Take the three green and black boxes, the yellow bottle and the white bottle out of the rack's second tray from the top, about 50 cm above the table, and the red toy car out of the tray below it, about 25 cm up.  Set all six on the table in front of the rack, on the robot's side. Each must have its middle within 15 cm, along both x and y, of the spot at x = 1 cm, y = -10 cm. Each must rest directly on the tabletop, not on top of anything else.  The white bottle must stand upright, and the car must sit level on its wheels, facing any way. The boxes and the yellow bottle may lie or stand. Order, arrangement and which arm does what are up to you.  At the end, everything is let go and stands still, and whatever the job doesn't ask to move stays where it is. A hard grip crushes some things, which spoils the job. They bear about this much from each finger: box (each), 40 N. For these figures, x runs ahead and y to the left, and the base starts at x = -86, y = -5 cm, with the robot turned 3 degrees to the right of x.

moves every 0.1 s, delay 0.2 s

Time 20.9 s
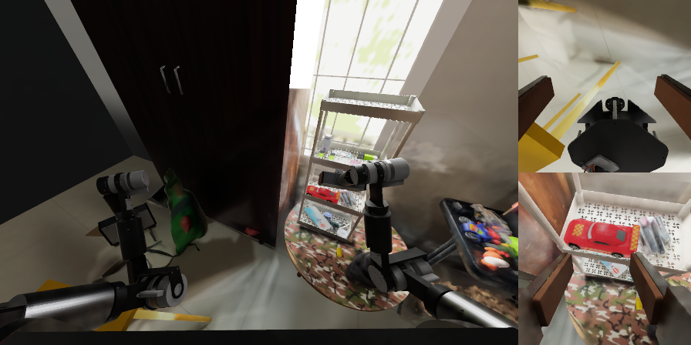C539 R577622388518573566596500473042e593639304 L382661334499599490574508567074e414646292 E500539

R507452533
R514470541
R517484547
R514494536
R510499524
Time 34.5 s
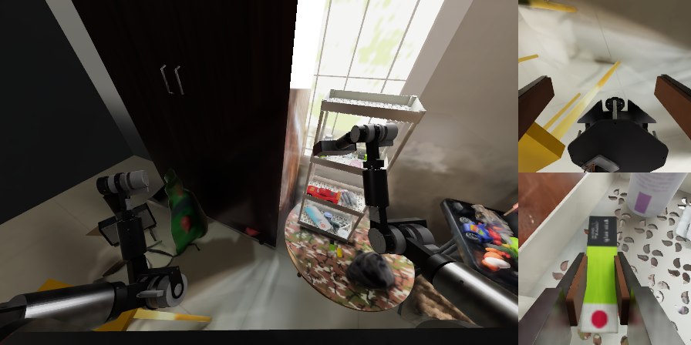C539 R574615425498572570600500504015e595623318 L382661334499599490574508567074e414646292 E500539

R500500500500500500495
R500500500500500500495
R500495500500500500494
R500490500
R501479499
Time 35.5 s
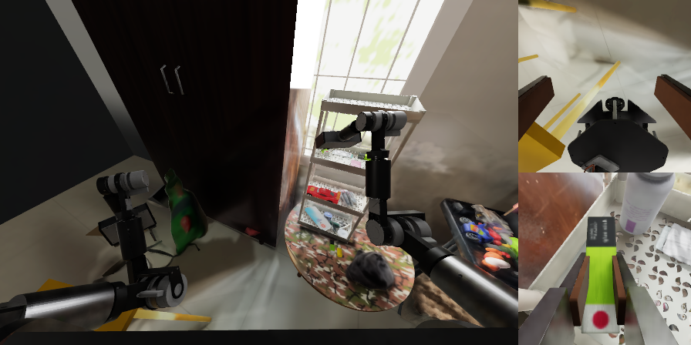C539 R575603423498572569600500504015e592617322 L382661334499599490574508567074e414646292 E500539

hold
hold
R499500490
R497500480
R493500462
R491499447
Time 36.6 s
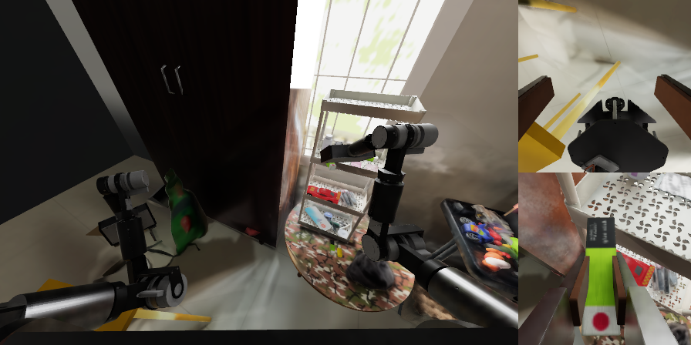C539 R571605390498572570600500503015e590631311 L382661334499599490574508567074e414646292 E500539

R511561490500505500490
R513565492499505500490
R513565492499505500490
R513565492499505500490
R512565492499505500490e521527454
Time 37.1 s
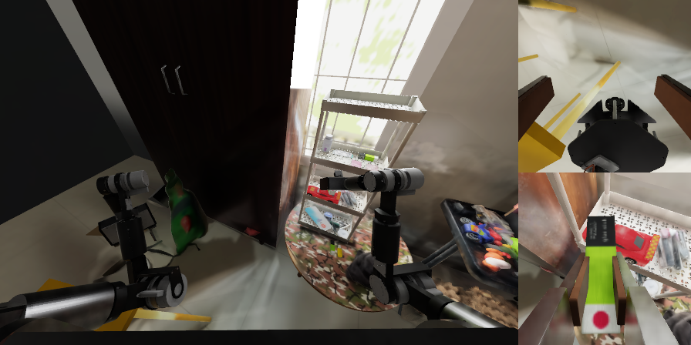C539 R576635385504571570600500494015e595650289 L382661334499599490574508567074e414646292 E500539

R513565491499505500490e521523456
R513564492499505500490
R513565491499506500490
R513565491499505500490
R513565491499505500490
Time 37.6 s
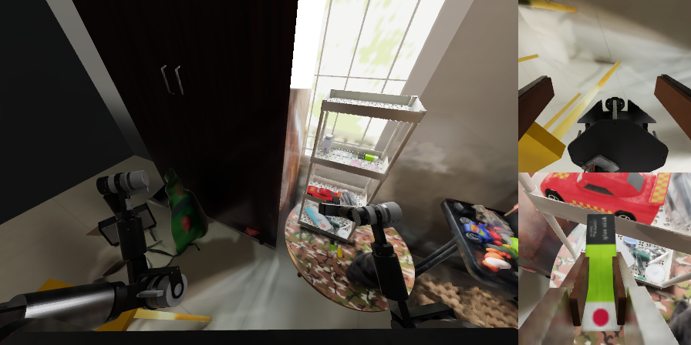C539 R583669381511571569599501484015e603662266 L382661334499599490574508567074e414646292 E500539

R513565491499505500490
R512564491499505500490
R512563492499505500490
R509561494499503500490
R507558495499502499490
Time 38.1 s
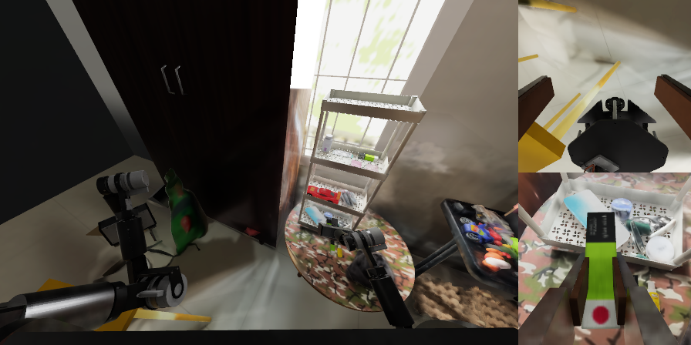C539 R590703378517572568597501475015e607666251 L382661334499599490574508567074e414646292 E500539

R504554496
R500550498
R500540499
R500531499e503499505
R500521500
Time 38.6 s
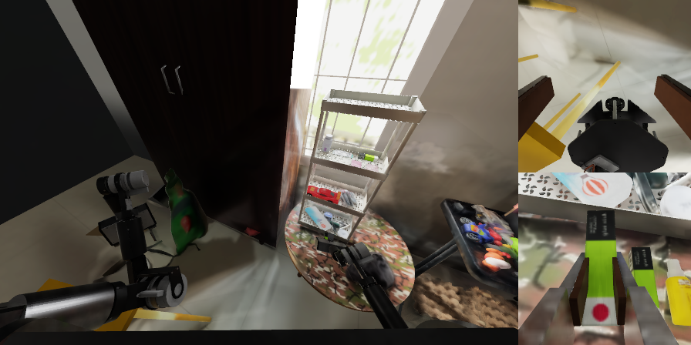C539 R592731377519572567596500473015e608667248 L382661334499599490574508567074e414646292 E500539

R501514500
R500509500
R500506500
R499502500500500501522
R499500500500500501522
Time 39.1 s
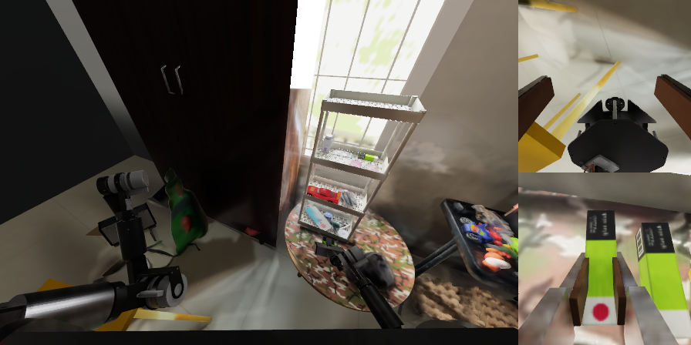C539 R592738377519572567596500473015e608667249 L382661334499599490574508567074e414646292 E500539

R500500501500500500510
hold
hold
hold
hold
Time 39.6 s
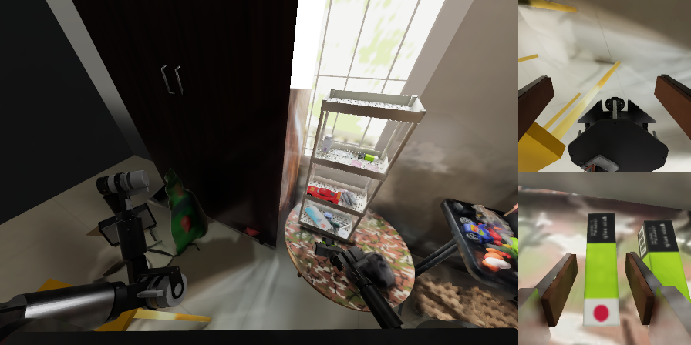C539 R591739377518572567596500473036e609667249 L382661334499599490574508567074e414646292 E500539

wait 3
R500491498
R499483496
R503469492501499500500
R508458490501497500500
R525456491502493500505
R540458493503489499505
R551459493504487499506
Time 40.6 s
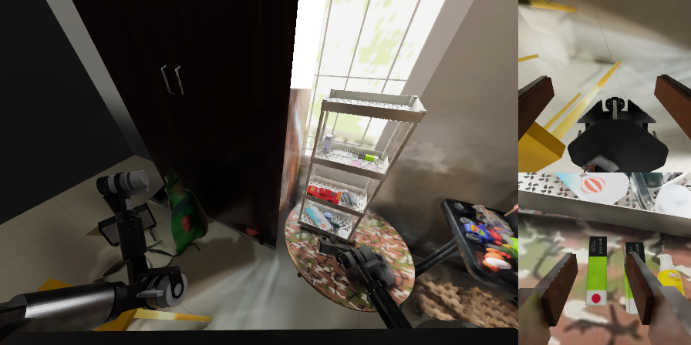C539 R595721373514571569598501479038e620666243 L382661334499599490574508567074e414646292 E500539

R555460493504486499505
R556460493504486499507
R555460494504486499505
R549456500503487498500
R542452505502487499500
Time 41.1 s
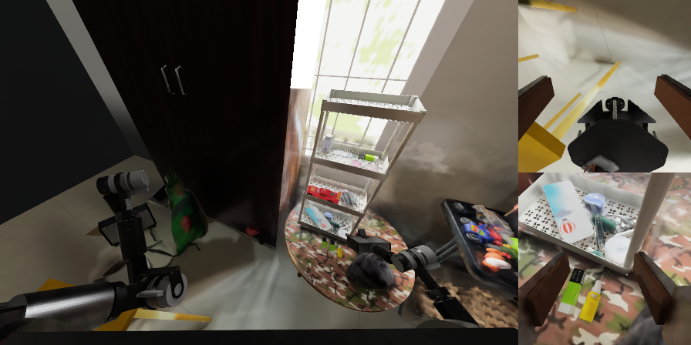C539 R622699370495565576600501506049e657655238 L382661334499599490574508567074e414646292 E500539

R531445514501488499500
R525441521500489499500
R520438525501489500500
R520438525501489500500
R519438525501489499500
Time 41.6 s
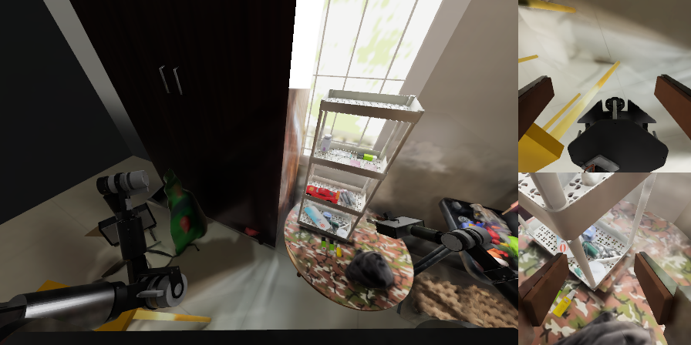C539 R637670378478564573596501528049e683636246 L382661334499599490574508567074e414646292 E500539

R519437525501489500500
R516436523501490500500
R513435522501491500500e498485542
R507433518501493500500e496484543
R501431514501494501500
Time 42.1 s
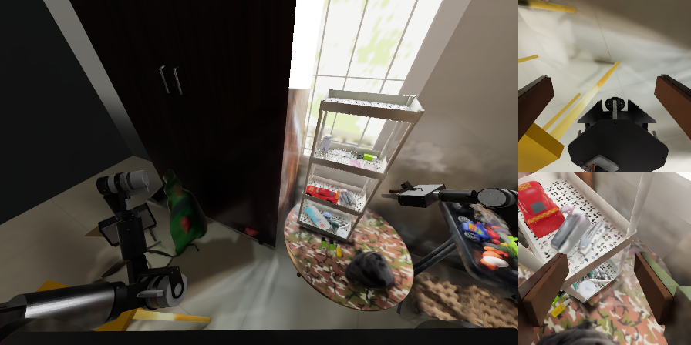C539 R646638390464565567588500547049e688624265 L382661334499599490574508567074e414646292 E500539

R499432513501495500500
R497435513501495500500
R487451521501496500500
R479466529e473489547
R471483535e466496546
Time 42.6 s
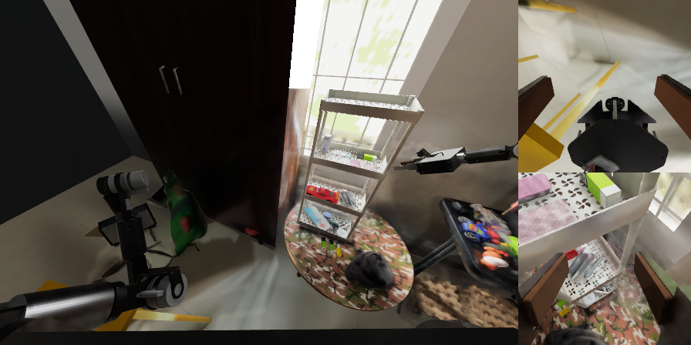C539 R644606397458565564583500555049e684614287 L382661334499599490574508567074e414646292 E500539

R464494540
R472498529
R482498518
R492499509e485503511
R497500502e490504505
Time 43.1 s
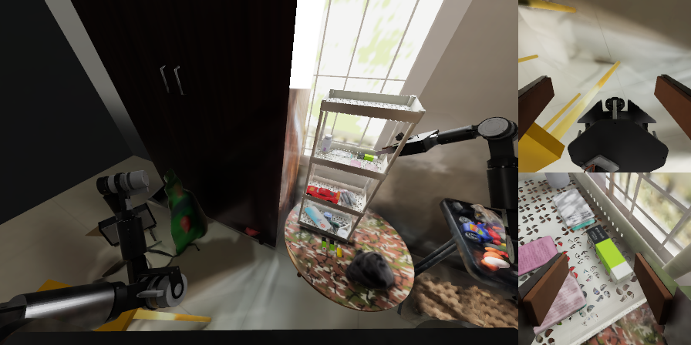C539 R630602414457564564583500556049e672611304 L382661334499599490574508567074e414646291 E500539

hold
hold
hold
R500505504
R500510508
R499517512500499500500
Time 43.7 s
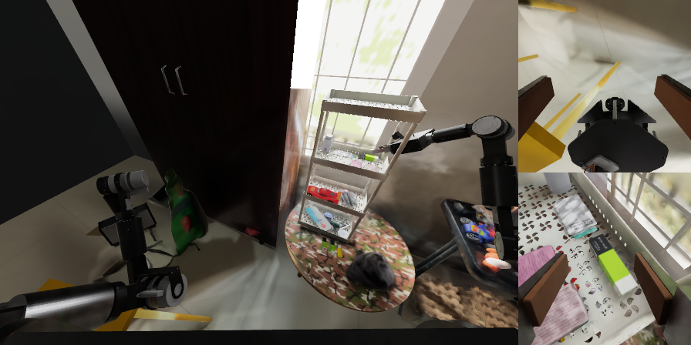C539 R630602414457564564583500556049e668613306 L382661334499599490574508567074e414646292 E500539

R498521514e485510505
R498521509e485513503
R497519504
R499514501
R500510501
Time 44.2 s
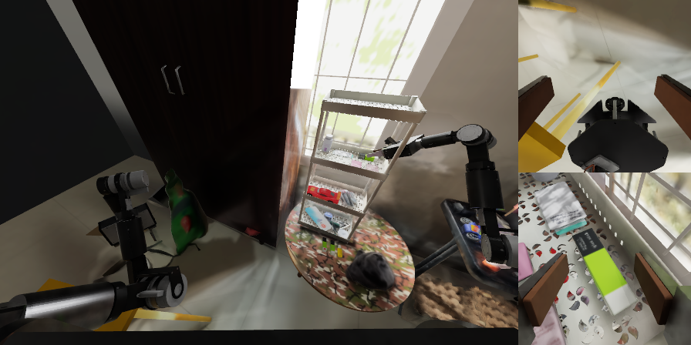C539 R629612420457564564583500556049e664616307 L382661334499599490574508567074e414646292 E500539

R500505501500499500493
R499501500500499500493e495502502
R499499500500500500486e495502502
R499500500500500500486
R500500500500500500486
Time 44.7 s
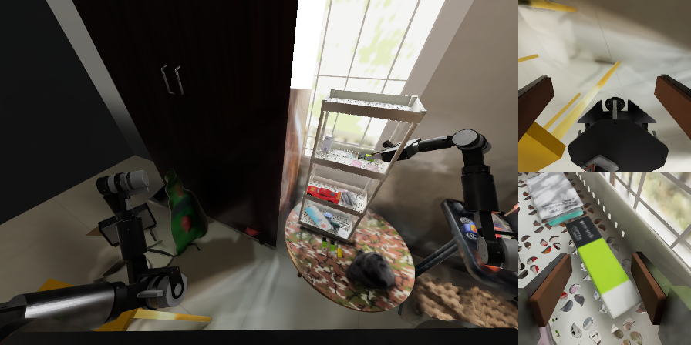C539 R629614420457564563582500557038e663618306 L382661334499599490574508567074e414646292 E500539

R500500500500500500486
R500500500500500500486
R500500500500500500486
R500500500500500500489
R500500500500500500491
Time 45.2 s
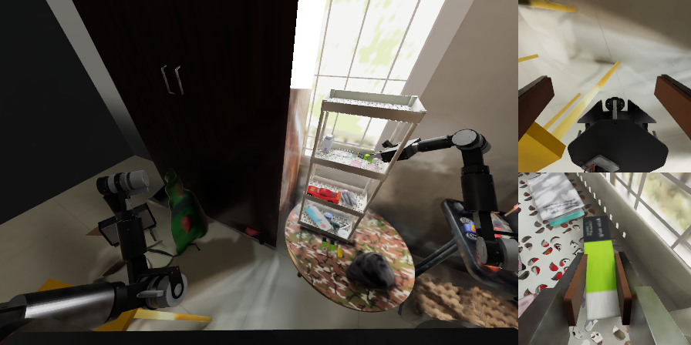C539 R629614420456564563582500557015e662618306 L382661334499599490574508567074e414646292 E500539

R500500500500500500495
R500500500500500500495
R500494498500500500494
R500489497
R501478493
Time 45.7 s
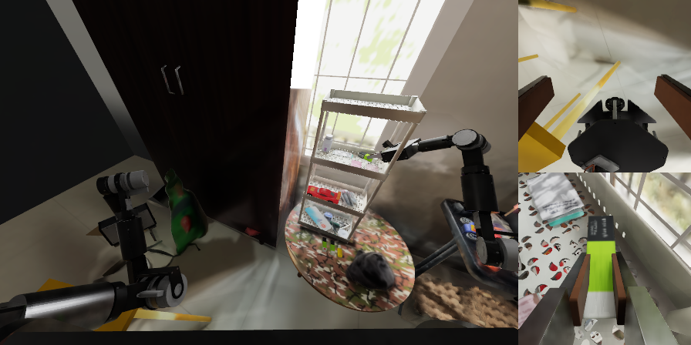C539 R629614419456564563582500557015e662618307 L382661334499599490574508567074e414646292 E500539

R502470490
R504472491e497492507
R504478491e494495507
R501489495
R500497500
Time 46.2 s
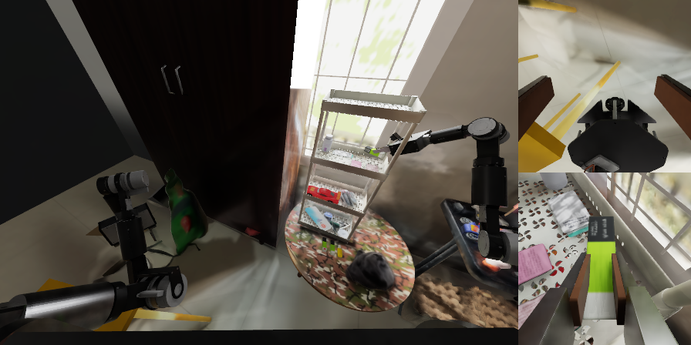C539 R630602415457564563582500557015e663614309 L382661334499599490574508567074e414646292 E500539

hold
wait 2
R507499492
R514500485
R529501471
R540500459
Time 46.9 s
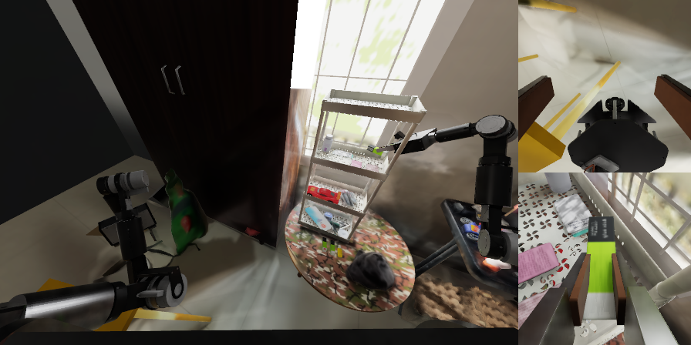C539 R633601412456564563582500557015e665615306 L382661334499599490574508567074e414646292 E500539

R540507459e522513468
R537513461e518516466
R523533474500502500490
R511551486500504500490
R502562491499504500490
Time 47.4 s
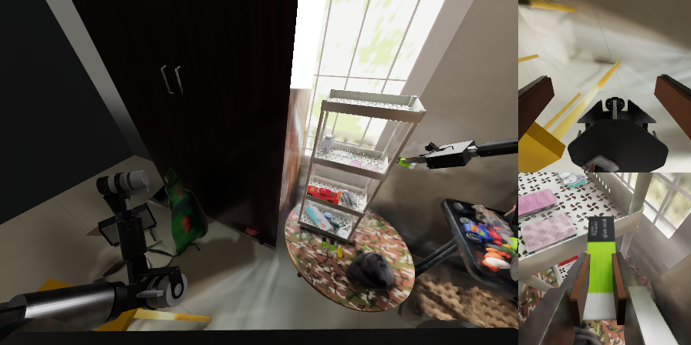C539 R652608393457564564583499556015e674623290 L383661334499599490574508567074e414646292 E500539

R499566494499503500490
R495566490499505500490
R491564485499507500490
R486562478499508500490
R484560472499510500490
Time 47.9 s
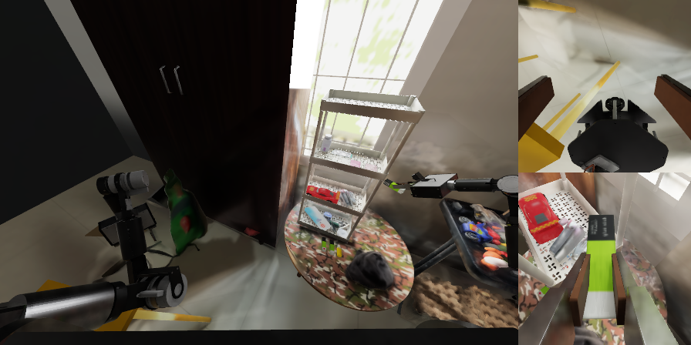C539 R650641388464564568588499547015e670640268 L382661334499599490574508567074e414646292 E500539

R483559470499511501490
R481559470499511501490e467529448
R481559470499510500490e462526450
R481558470499511500490
R480557471499511501490
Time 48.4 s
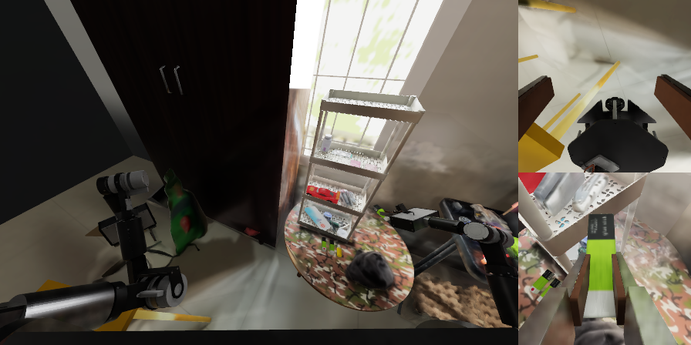C539 R642672374478564574596499529015e656655241 L382661334499599490574508567074e414646292 E500539

R478555473500511501490
R467545486500511500490
R456535498499511500490
R446523511500512501490
R440517519500512501490
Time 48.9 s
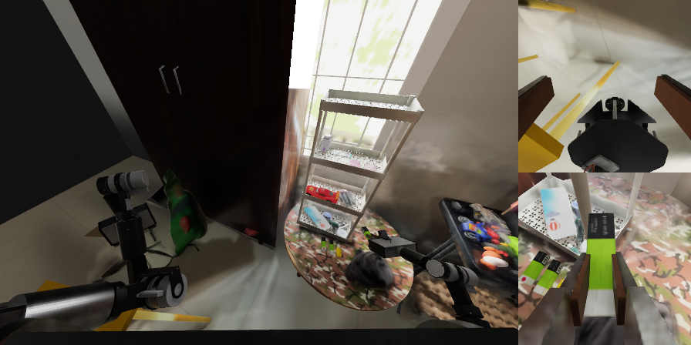C539 R628697365495564576600499507015e628663226 L382661334499599490574508567074e414646292 E500539

R437515522500512501490
R437515522500512501490
R437515522500512501490
R438516521500512501490
R451524516500509502490e461487520
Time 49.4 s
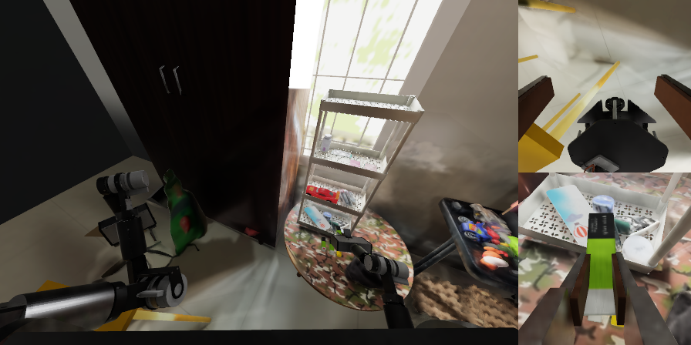C539 R597707375514564576599499483015e588664234 L382661334499599490574508567074e414646291 E500539

R464532512500506501490e488495517
R485540507
R493546502
R500542499e518506509
R500533500e520507509
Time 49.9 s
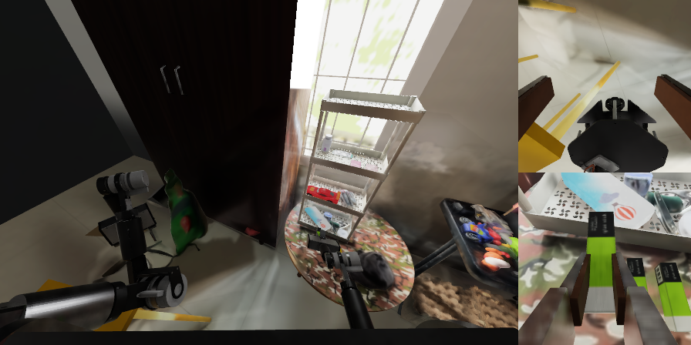C539 R581726380520564574596500474015e573659242 L382661334499599490574508567074e414646292 E500539

R502522501
R500514500
R500509500
R500506500e511504503
R500502500500500501522e511504501
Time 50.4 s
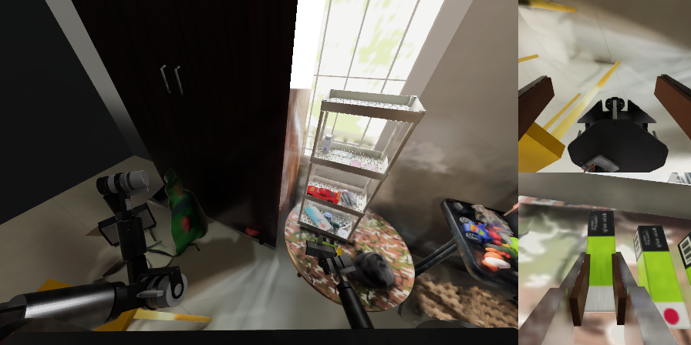C539 R581737380521564574596500474015e578661245 L382661334499599490574508567074e414646292 E500539

R501500501500500500522
R501500500500500500511
R500499500
hold
hold
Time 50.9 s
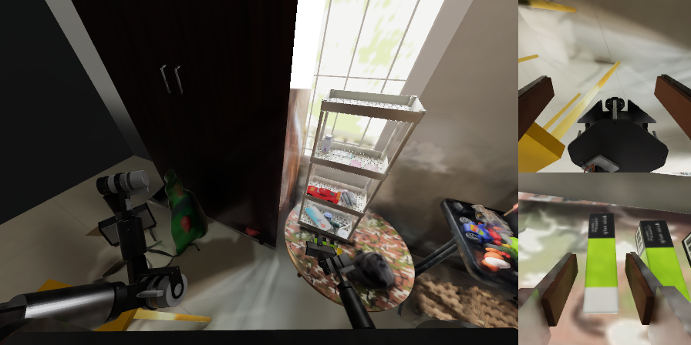C539 R581738380520564574596500474036e580662246 L382661334499599490574508567074e414646292 E500539

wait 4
R499492498
R499485496
R498469494
R497456493
R496447497502500500500e511504488
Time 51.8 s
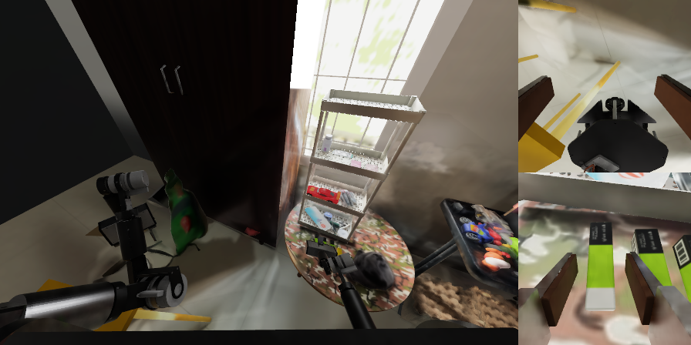C539 R581730379520564574596500473036e580662243 L382661334499599490574508567074e414646292 E500539

R496442501503499499500e515505494
R497438506504498498507
R496438507504499499507
R496437507504499500506e508502510
R496436507504499500500e512503515
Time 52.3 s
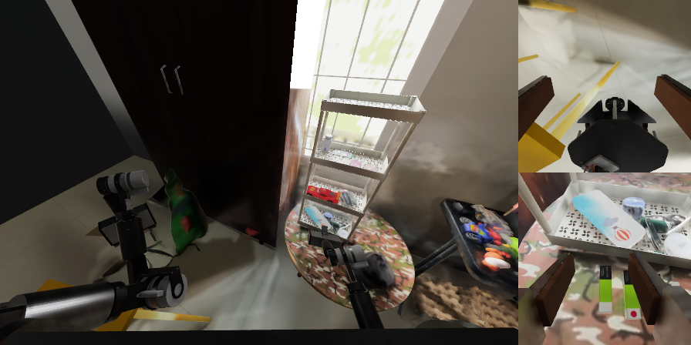C539 R579699379520561577597499475042e582663240 L382661334499599490574508567074e414646292 E500539

R497436508505499499506
R496436508504499499500
R496436507504499499505e505498528
R496436508504499499500e509498533
R497436509504499499505
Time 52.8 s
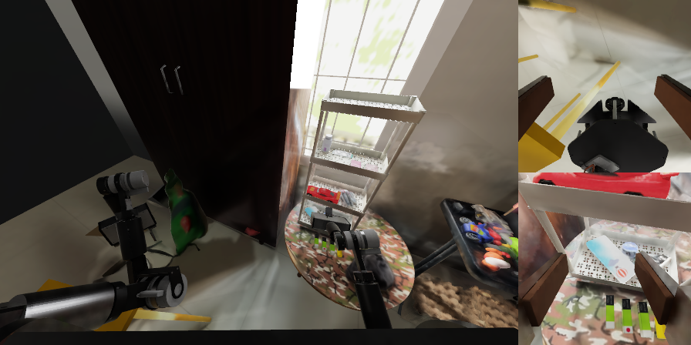C539 R577666383520555581597500476052e582662250 L382661334499599490574508567074e414646292 E500539

R496435508505498500500
R496435507504498500505e502489542
R497436507504499499500e506486549
R498434509505499499505
R497435509504499499500
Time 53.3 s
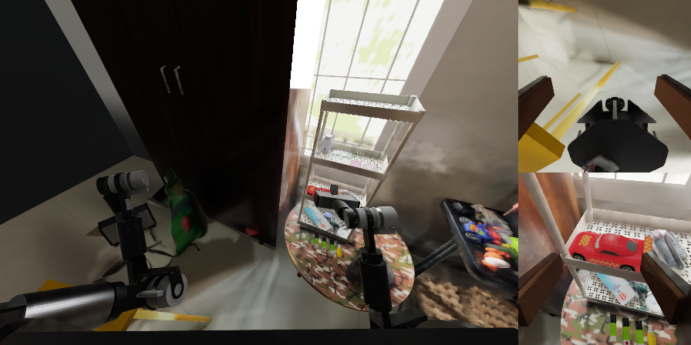C539 R575632386518550585598500479060e583657271 L382661334499599490574508567074e414646292 E500539

R501437513503498499500e506473555
R506439516503496500500e517469559
R514444525503494500500
R517452532501493500500
R517470544500493500500
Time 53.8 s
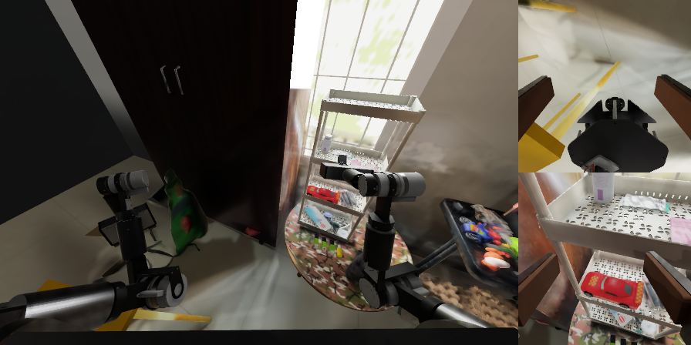C539 R577601394513545588599500486063e586644296 L382661334499599490574508567074e414646292 E500539

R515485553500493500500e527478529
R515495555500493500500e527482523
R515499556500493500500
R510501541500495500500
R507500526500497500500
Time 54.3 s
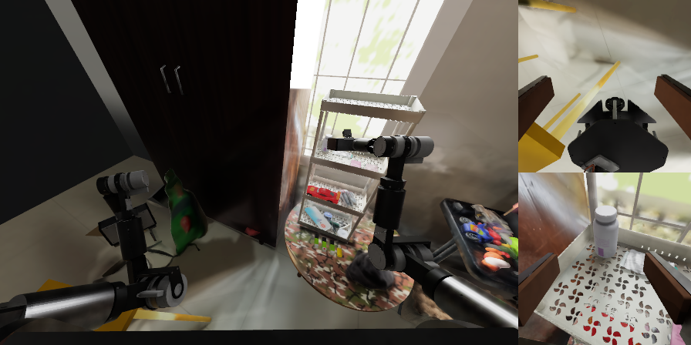C539 R584593422500545589600500500063e595632312 L382661334499599490574508567074e414646292 E500539

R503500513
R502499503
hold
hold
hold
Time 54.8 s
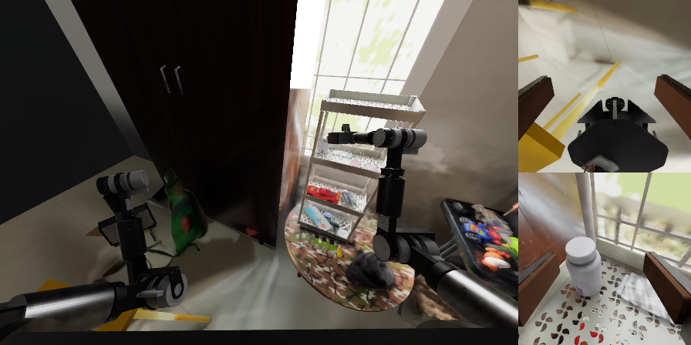C539 R586593428498545589600500503063e599629315 L382661334499599490574508567074e414646292 E500539

R497500500501495500500
R495500499501491500500
R494505502501489500500
R492510505501487501500
R494521512500492501500
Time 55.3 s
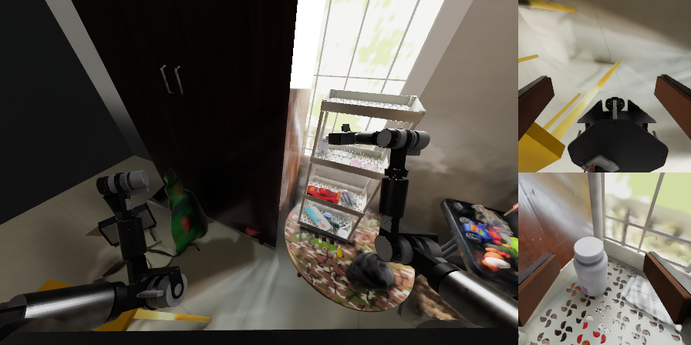C539 R584593429487544589599500515063e601630314 L382661334499599490574508567074e414646292 E500539

R496528519
R495525518
R496519516
R497511512
R498506508
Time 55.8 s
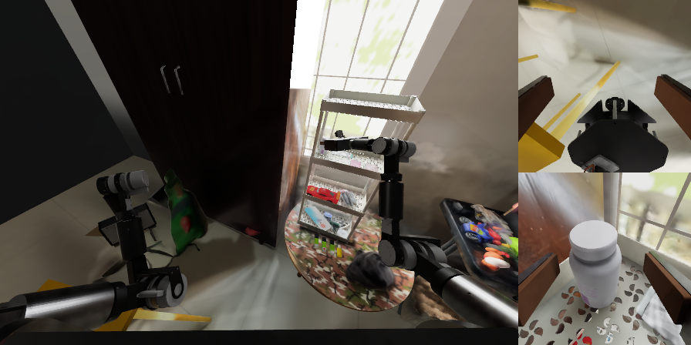C539 R581604437481543588598500521063e603632312 L382661334499599490574508567074e414646292 E500539

R499502504500499500493
R499501501500499500493
R500500500500500500486e496500499
R500500500500500500486
R499500500500500500486
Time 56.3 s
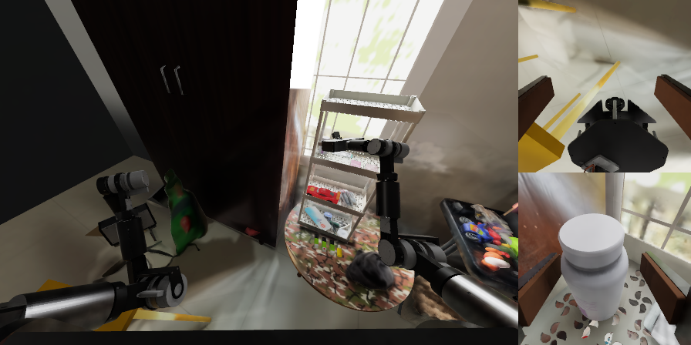C539 R581606439480544588598500522052e603632313 L382661334499599490574508567074e414646292 E500539

R500500500500500500486
R500500500500500500486
R500500500500500500486
R500500500500500500486
R500500500500500500486
